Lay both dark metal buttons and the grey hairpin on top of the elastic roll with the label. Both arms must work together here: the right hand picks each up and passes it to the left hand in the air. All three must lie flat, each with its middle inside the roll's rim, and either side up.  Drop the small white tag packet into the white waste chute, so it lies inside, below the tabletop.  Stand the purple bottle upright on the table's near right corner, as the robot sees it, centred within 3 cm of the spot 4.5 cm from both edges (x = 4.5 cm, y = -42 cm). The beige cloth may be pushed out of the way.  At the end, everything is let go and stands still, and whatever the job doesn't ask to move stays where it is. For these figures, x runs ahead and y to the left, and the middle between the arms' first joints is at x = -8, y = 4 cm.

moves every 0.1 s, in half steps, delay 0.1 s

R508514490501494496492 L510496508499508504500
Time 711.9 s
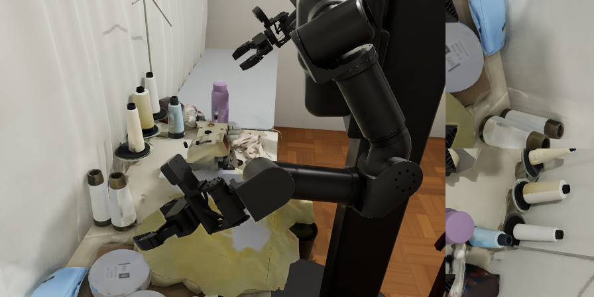C531 R509627609420558482476497597105e617605562 L454660417423556531539502592105e586615413

R516526480504488491492 L518492516495516507500
R532556460508476480469 L541490530491530514485e544456439
R545576443510466473472e550440532 L555482545488542521485e550440421
R553590433510460469460e552430542 L573488549486550520476
R560596431509458467468 L573486553486552521482
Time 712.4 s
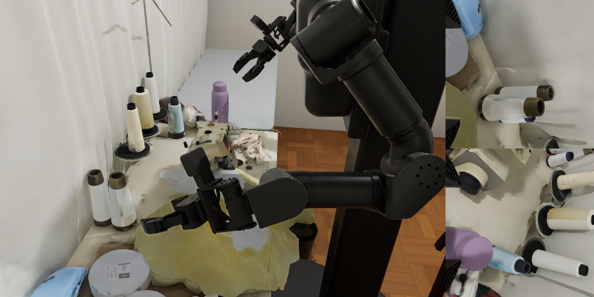C531 R516640599436571470454496589070e623598565 L463654427427547550563517576090e592607403

R551594425506458474461 L571484550485550524478
R541590419504458481473 L571484550485550524485e507460447
R527588412496460491485 L569484552487552523479e496466448
R514586405490462500500 L569486554487552523485
R507586404489464505500 L572488558493550524482
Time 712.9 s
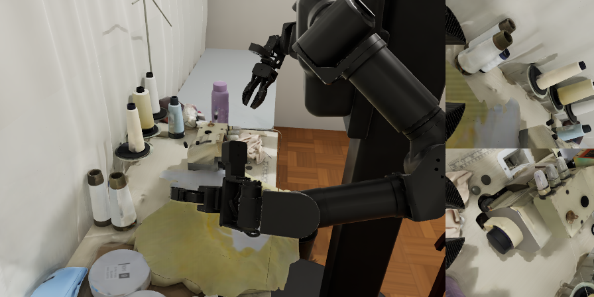C531 R525662578459578453425501566032e625592573 L480648441446540574583542537060e594599391

R503584401487464505500 L578488563498552527488
R503584401485464505500 L578494567502552528486
R501582403485464507500 L579494570506552527491
R500582410489468507500 L580496572508552527488
R498580416489470505500 L579496570506552527492
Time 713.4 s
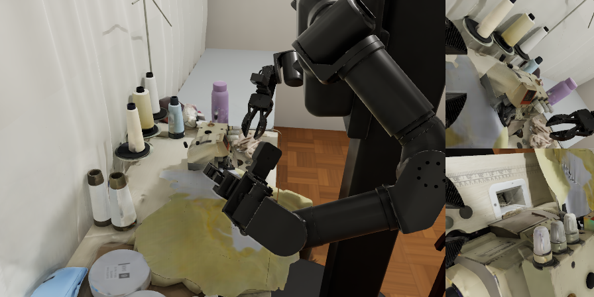C531 R525682555472570434408501540032e617599577 L501645459478527594577563500042e585600387

R495570440493480504500 L577494571506552527488
R492564463496490501500 L577492571508552529491
R495542479 L575492571508552527488
R495526487 L573492568506550527491
R497512495 L552492550505536521492
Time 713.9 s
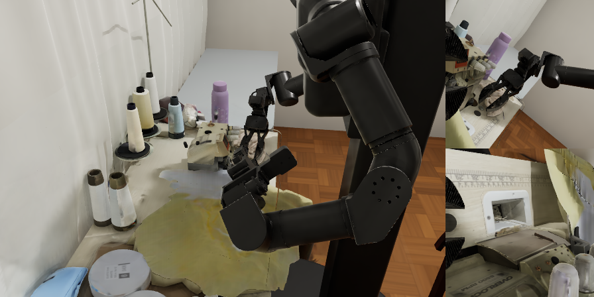C531 R524695545478567429405501531032e608606577 L521643476517521596553581473026e573607387

R499506496 L534494533505524513500
R500502500 L516498517503512505500
L506500507
hold
hold
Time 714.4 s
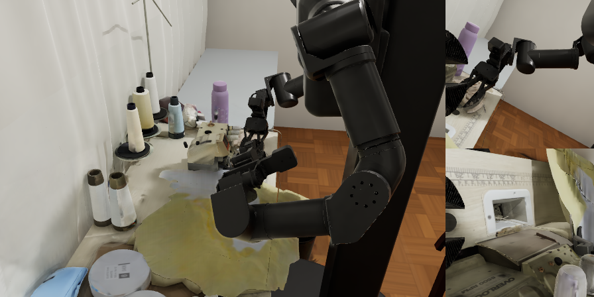C531 R524696545478567429405501531032e607607577 L525642481525520595545584470022e568610389

hold
R500502498
R500506498
R499508496
R500510498
R500508498
R502508498
R501508496
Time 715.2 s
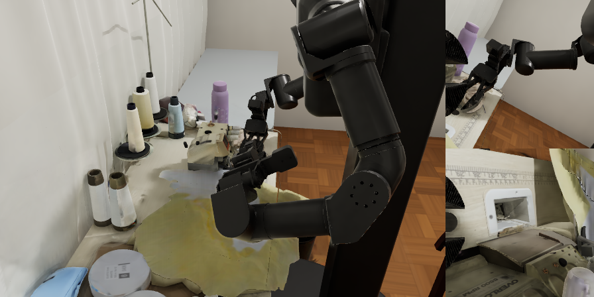C531 R524698544478567429405501531032e606607576 L525642481526520595545584470022e568610389

R499508496
R500508498
R500508498
R499510496
R499506496
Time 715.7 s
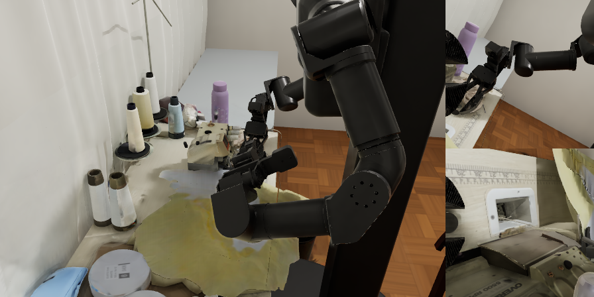C531 R524700544478567429405501531032e605608576 L526642481526520595545584470022e568610389

R500506498
R500508498
R500500500
R500500500500500500500
R502498500
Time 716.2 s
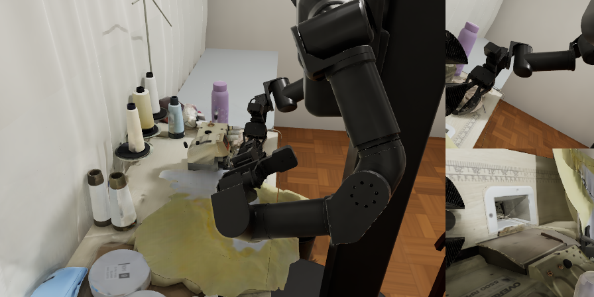C531 R523700543478566429405501530032e604609576 L526642481526520595545584470022e568610389

hold
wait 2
R500502502
R503506503
R503506503500500500488
R501506504500500500488
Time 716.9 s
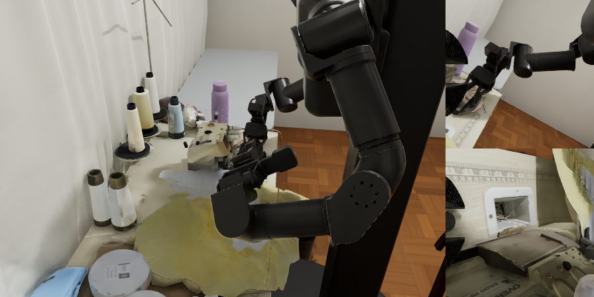C531 R524700543478566428405500530031e604609576 L526642481526520595545584470022e568610389

R501506504502500498491
R503506503
R503506503
R505506503
R505506503
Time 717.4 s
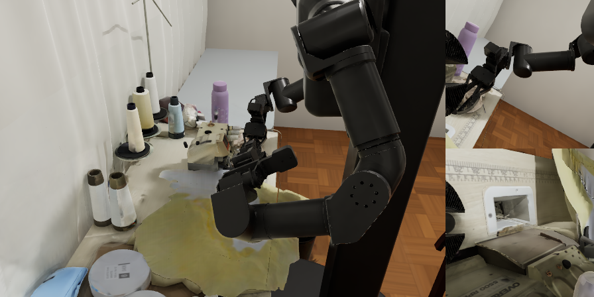C531 R523700543478566428405500530024e604609576 L526642481526520595545584470022e568610389

R505506503
R505506503
R505506503
R505506503
R505506503
R505498505
R505492505 L500502502
R510472500496502499500 L501502504
R513454493490504500500 L501500504
R529436475479508497500 L499500506
R542422458468510493500 L499500506
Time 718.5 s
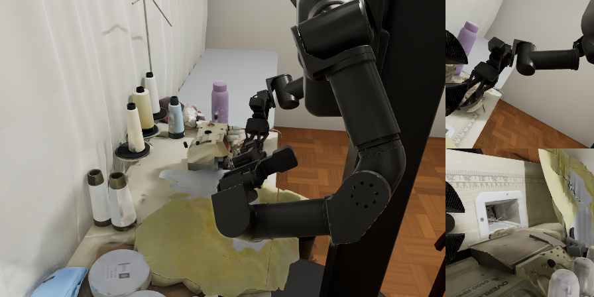C531 R526691541476560424406504533022e609606575 L526643481526520595545584470022e568610390

R549416444459512491500 L500500508e496494491
R548414440457512489500 L499500506e493492489
R500500500500500500500 L500500500
R500500500500500500500 L500500500
R496478493490504500500
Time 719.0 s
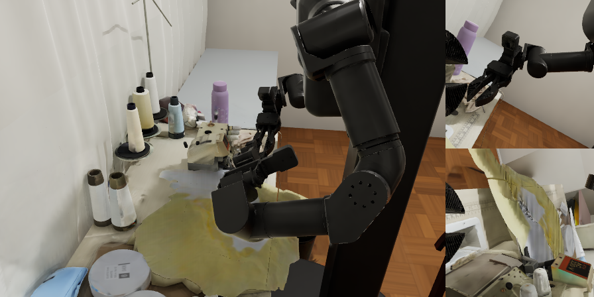C531 R531679533473545415408515537021e616602571 L526643482526520594545584470022e567609389

R512488489493502497500
hold
hold
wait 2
R493512516511496502500
R487524532519494504500
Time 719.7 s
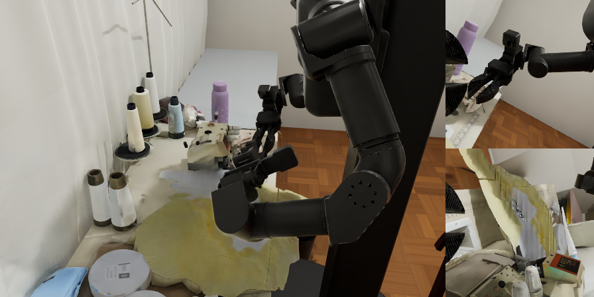C531 R533678532473544414408517537021e616602571 L526643482526520595545584470022e567609389

R470540560534490507512
R462554576547486508512
R465556555536490506511
R472554521520494506505
R489550498506496501500
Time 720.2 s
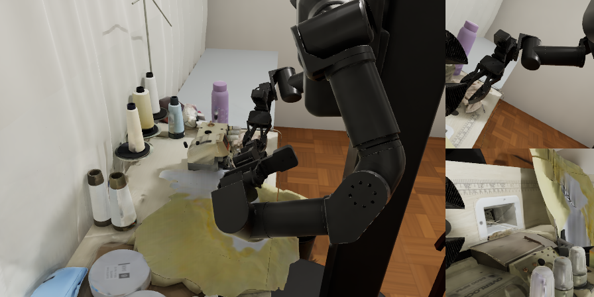C531 R526690545477566428405502532033e611604576 L526643482526520595545584470022e567609389

R494536491
R496518493
R499506494
hold
hold
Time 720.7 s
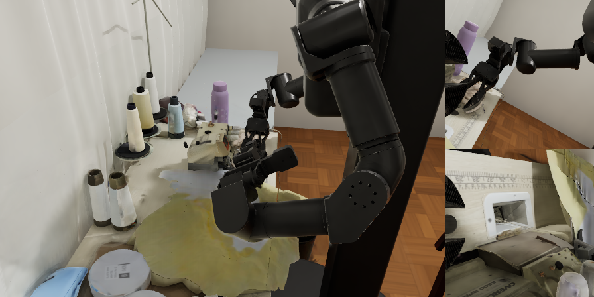C531 R525696544478567429405502530034e607607576 L526643482526520595545584470022e567609389

R497512497
R496522493500500502500
R498520492
R499516494
R498514498
R500512498
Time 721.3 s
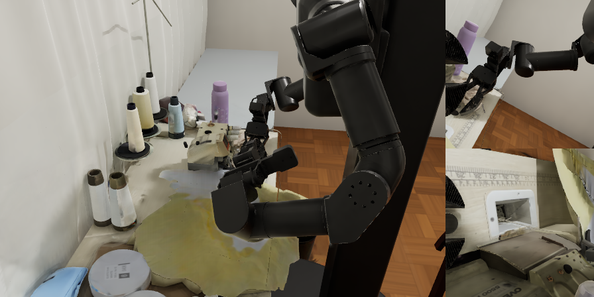C531 R525700543478567429405501530034e605608575 L526643482526520595545584470022e567609389

R502510500
R504510501
R504510501502502498486
R506510501502502498485
R509506502502502498488
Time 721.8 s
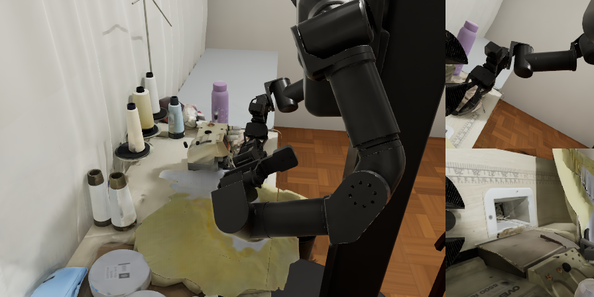C531 R524700543477566428405500530029e605609575 L526643482526520595545584470022e567609389

R507506505503502497495
R507506505
R505506505
R505506505
R505506505
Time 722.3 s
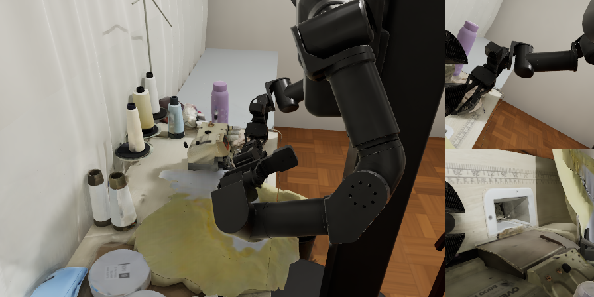C531 R524700542477567429405500531024e605608575 L526643482526520595545584470022e567609389

R505506505
R505506505
R505506505
R505506505
R505506505502500498505
R505506505502500498505
R505506505
R507506505
R507506505
R507506503
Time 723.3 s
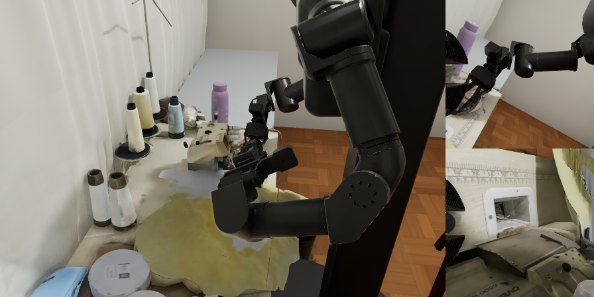C531 R524700543477567429405500531028e605608575 L526643482526520595545584470022e567609389

R507506503
R507506503
R507506503
R507506503
R507506503
R507506503
R507506503
R507506503
R507506503
R507506503
R507506503
R507506503499500496500
R507506503499500494500
R505506503
R505506503
R505504503
R507504503
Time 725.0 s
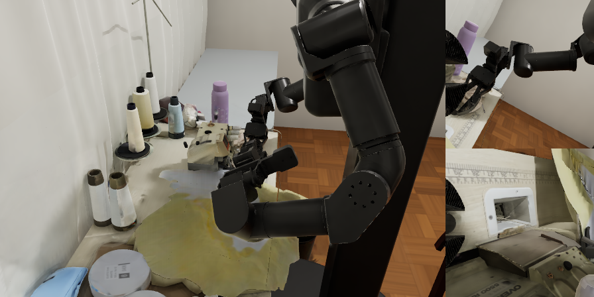C531 R524700543478566429405502531028e605609575 L526643482526520595545584470022e567609389

R507506503
R505506503
R505504503
R507504503
R507506503
R505506503
R505504503
R505504503501500496500
R505504503
R504504501
R504504501
R504504501
R504504501
R504504501
R504504501
R504504501
R504504501
R504504501
R504504501
R504504501
R504506501502498500492
R504506501502498500492
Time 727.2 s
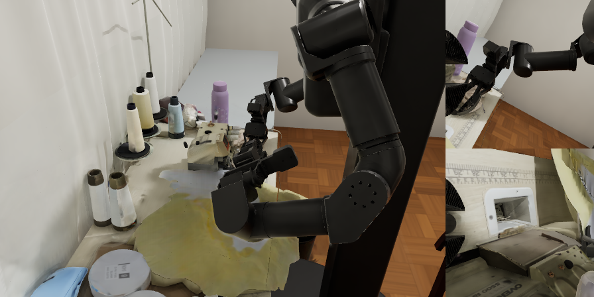C531 R524700543478567429405503531027e605609575 L526643482526520595545584470022e567609389

R506506501500500500494
R505504503
R505504503
R505506503
R505506503502500498507
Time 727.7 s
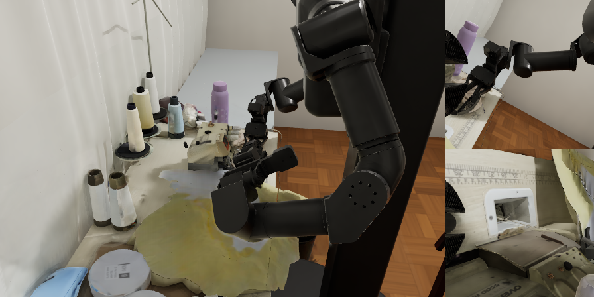C531 R524700543478566428405502531024e605609575 L526643482526520595545584470022e567609389

R505506503
R504504501
R505504503
R505504503
R505504503
R505498503
R505492505
R510470500496502499500 L500500502
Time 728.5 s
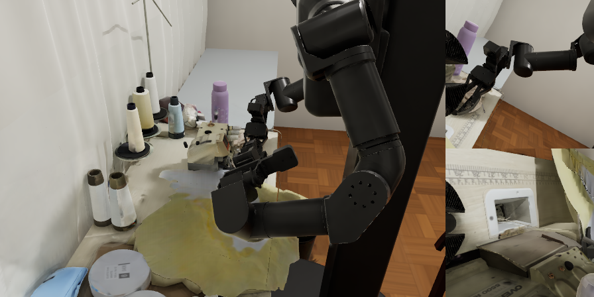C531 R525700543479567429405503531024e606608575 L526643482526520595545584470022e567609389

R508450492490502500500
R523430472477506499500 L501500504
R533416456467512497500 L499500504e493494489
R542412441460514495500 L501500506e493492487
R541408437456512494500
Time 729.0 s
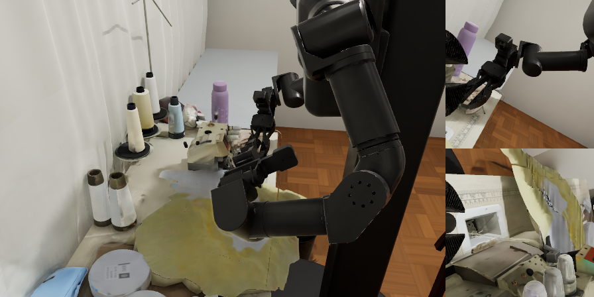C531 R530685537476553419407512535024e613604573 L526643483525520595545584470022e567609388

R526408431457506489500 L501500504
R510410426460498486500 L501502504
R492406418462490484500 L501500504
R483406416463488482500 L501500504
R477408415468486485500 L502502510
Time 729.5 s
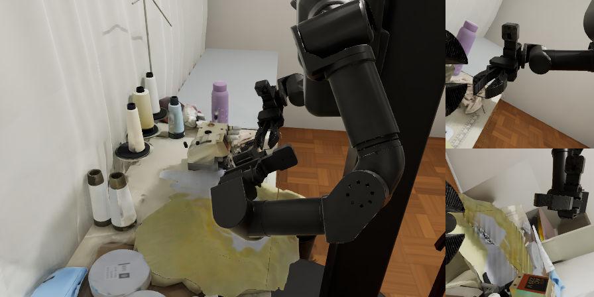C531 R534661517482521404412540525024e618602569 L526643484526520595545584470022e566609388

R479412417470486486500 L503502516e497498495
R481428424477490491500 L506504527e498500500
R485444432485494497500 L510508535
R489464449492498500500 L509506533
R493476467 L507502523
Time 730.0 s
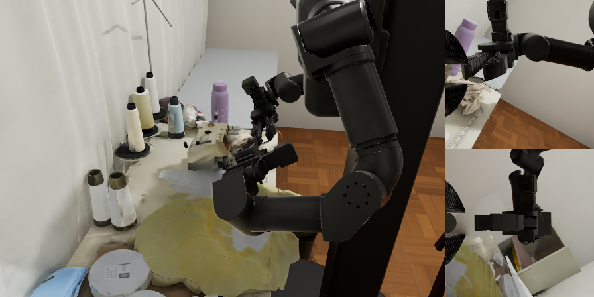C531 R531647501490507401415551512024e615605568 L527644489526520594545584470022e566610389

R495488485 L503502512
R496490493 L501500506
R495494497
R495494497
R495494497
R498494498
R498494498
hold
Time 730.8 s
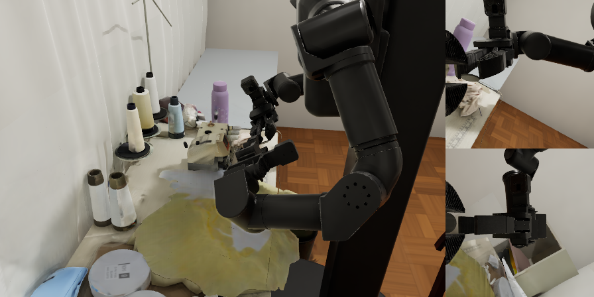C531 R530645498490506401415551511024e615606566 L528645491526520595545584470022e567611391

hold
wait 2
R500500502488508503500 L506504509
R501500504477514505500 L512506518
R505510505473516500500 L514506526
R503510505475516499500e501504485 L512508526
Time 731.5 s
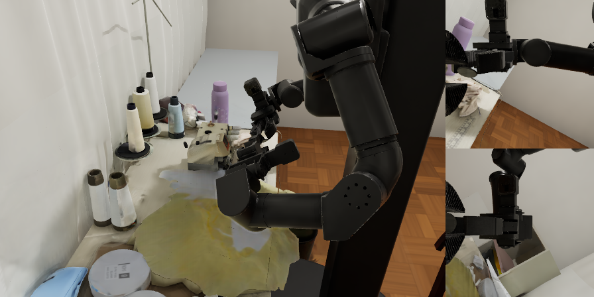C531 R530644498483492402414550511024e615606563 L529646494525520595545584470022e568612392

R503508503485508499500e498500511 L509506521
R506508499 L507506513
R502502498514492499500 L503504505
R502502498528484496500 Le496496491
R502498498528484498500e492486555 L500502500500500500488e493494489
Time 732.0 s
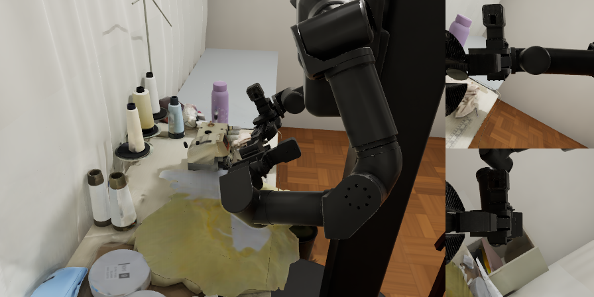C531 R530645498483496401415551512024e615606565 L531647497525520595545584470022e569613395

R502496498520486500500 L502500500500500500489
R503496497510492500500 L504502499500500500482
R502496498 L504502499500500500487
L504504499498500500494
L504504499
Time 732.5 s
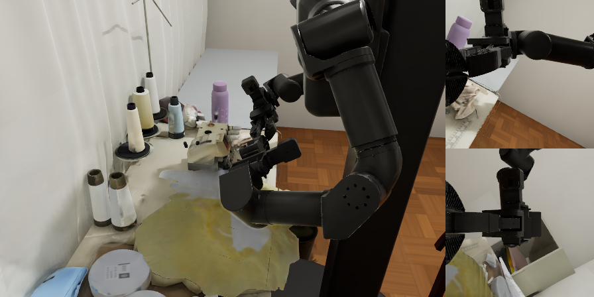C531 R530645498489505401415551512024e614604572 L531646498525520595545584470004e568612394

L502504498
L502504498
L502504500
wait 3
R500498500498500500514
hold
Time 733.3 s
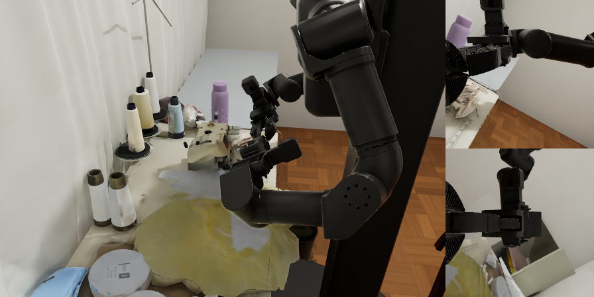C531 R530644498489504401414550511026e614604572 L531647497525521594545584469003e569612394

R502508502 L498496500
R502508502502500498492 L498496500
R502506502502500498489 L498496500
R500504502502500500491
hold
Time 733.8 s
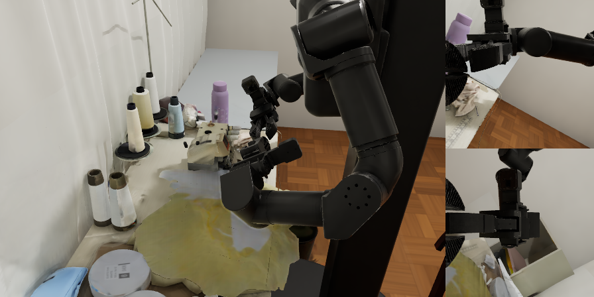C531 R530645498489504401414550511026e614604572 L531647497525521595545584470003e569612394

hold
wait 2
R501500506500500500508 L499500496
R500498510500500500508 L499500494
R505506532505500503507 L488498474500498500498
R509516549508502507500 L477496454498494500498
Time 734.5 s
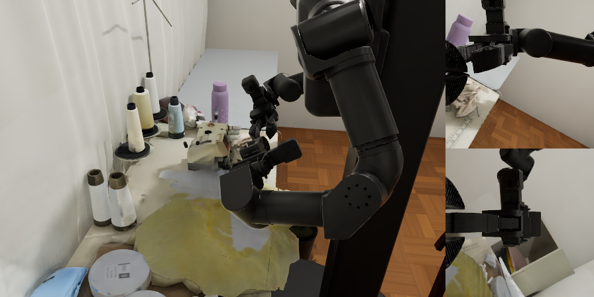C531 R530645500489505401414550512032e614603572 L530646496525520595545584470003e569611392

R512546565524506515500 L449504425493484506498
R516570572536510523500 L429506409490474510498
R517580578541512528500 L412512399486466511498
R519588578545512529500 L406514398486462511498e531468473
R515588579545514527500 L401516397485460514498e529474481
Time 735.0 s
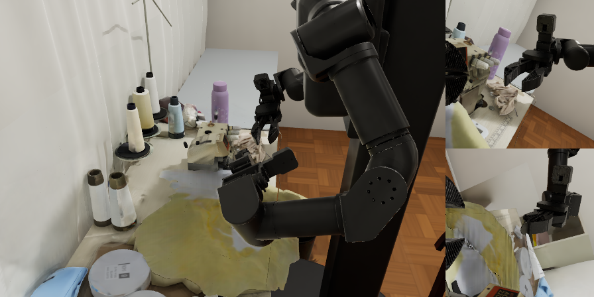C531 R533659516479529407408526529034e619598574 L514647476503528596545585474003e573606386

R514584581542516523500 L403516397485462514498
R497576587533522511500 L403514397485462514498
R482568592527530500500 L403516395484460512498
R465560598523534491500e501510477 L401516395486460511498
R459556599519538485500 L401520397487462513498
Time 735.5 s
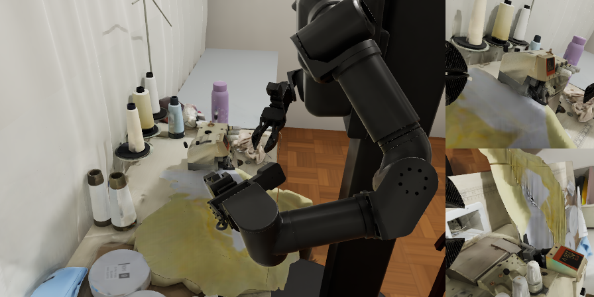C531 R532679538459554426413503550034e623596570 L489651451468538587543587478003e578603385

R454554580516532488500 L399528404486466511498
R460554558512526491500 L396534409486470509498
R469550525505514497500 L394540413485474507498
R480546500e474522510 L395542415485474507498
R490532492e481512515 L395544415485474507498
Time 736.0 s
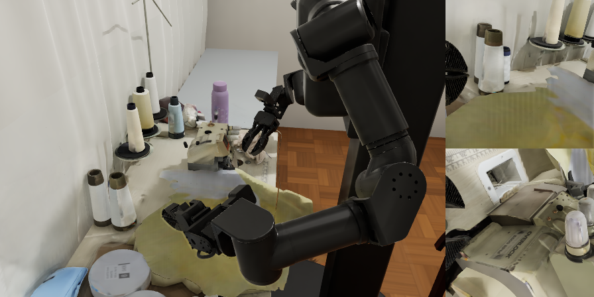C531 R523693553449564443426502568034e620601567 L464660427443545568542588477003e572607388

R497518495 L395544417485476507498
R497506497 L399546422488478509498
L402548428490478508498
L425562457495484507498
L443568482500490510498
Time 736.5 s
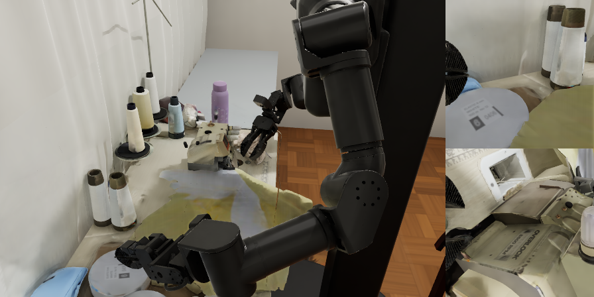C531 R522696553449564442426503568034e618602568 L439672407427546550539589476003e557611389

L466572502504496507498
L475568510506500507498
Re502494510 L486550509
Re502494510 L491536506
R503502497 L495520503
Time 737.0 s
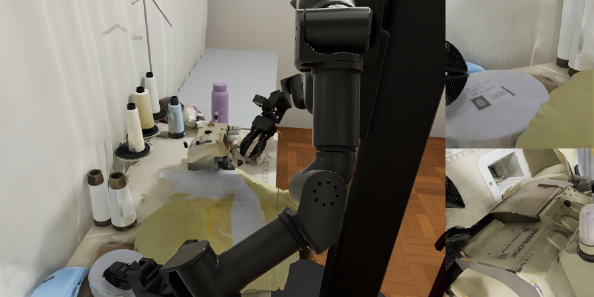C531 R522696553449564442426502568034e618602569 L432686407422540549534592479003e543612392

R503502497 L498512502
L500506502
hold
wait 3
R498506498 L500500500500500500514
R493514495 L500500500500500500508
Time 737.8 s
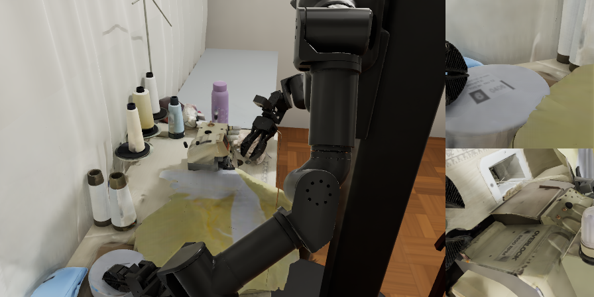C531 R522697552450564442426503568034e617602569 L431688407423540549534592479004e540612393

R491518496 L502500500500500500507
R491516496 L503500497
R503510503 L513500493
R511504512 L522500487
R509506514 L533488480497500495500
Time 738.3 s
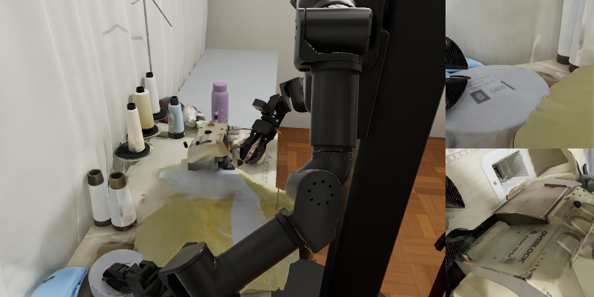C531 R522699552449564442426503567034e616604569 L432688406422540549534592479010e542612392

R507508511 L538476475493500489500
R501506504500502500490 L530450479485500479510
R501506504502502498490 L518454488485500481510
R502506502502500498493 L511432493485502479508
R504506501 L515456495487500480500
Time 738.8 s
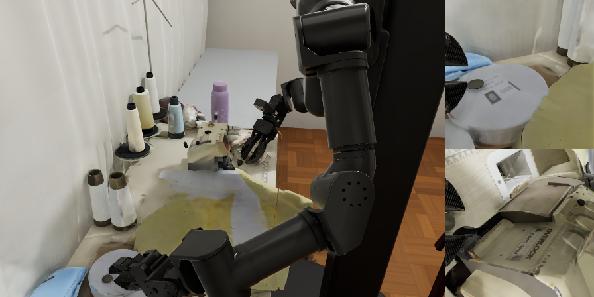C531 R522700553449564442427502568026e615604570 L440680402432560543552580470019e554611389

R504506501502500498482 L502460498492502493500
R504506501500500498482 L506486499496500493500
R502506502500500498486 L500490500
R502506502502500498490 L500494498
R504506501502500498490
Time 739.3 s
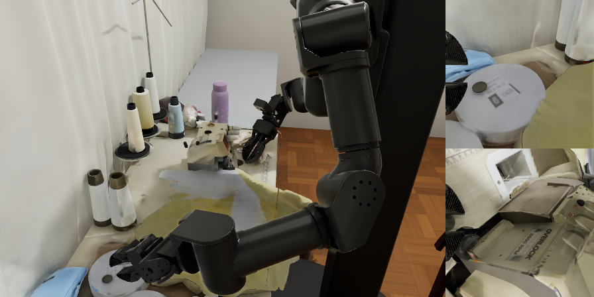C531 R522700553449564442427503568018e615604570 L440675401435564541555577467020e556610388

R505506503502500498490
R505506503
R505506503
R505506503
R505506503
R505506503
R505506503
R505498503 L511492514502504502500
R507490505 L525484527507506503500
R513468493496496501490 L553470552513512501500
R514446480490492502490 L573460570518516500500
